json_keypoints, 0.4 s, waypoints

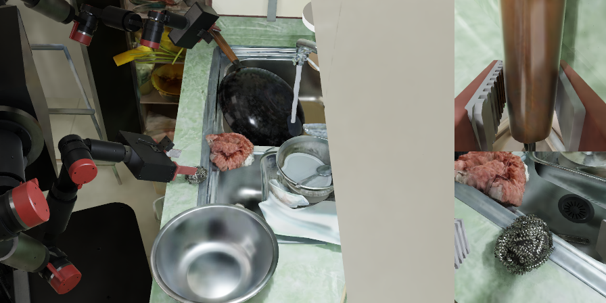R 366 -143 81, 81 13 -57, 24 -96 13, 70. L 613 419 33, 68 42 -60, -67 3 -74, 24. Camera 182 -1050 1076, 21 66 -72, 95 -31 0
{"right": {"points": [268.2, -158.7, 149.4, 354.8, -99.7, 75.6, 376.8, -186.2, 87.1]}, "left": {"points": [531.7, 368.8, 105.0, 598.5, 419.8, 16.6, 628.3, 418.2, 49.4]}}

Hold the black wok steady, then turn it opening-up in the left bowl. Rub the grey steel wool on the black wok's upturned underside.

{"right": {"points": [296.8, -155.0, 98.3, 384.3, -96.2, 25.6, 405.9, -182.1, 36.9]}, "left": {"points": [531.4, 368.5, 104.9, 606.4, 419.3, 25.5, 619.9, 418.6, 40.3]}}
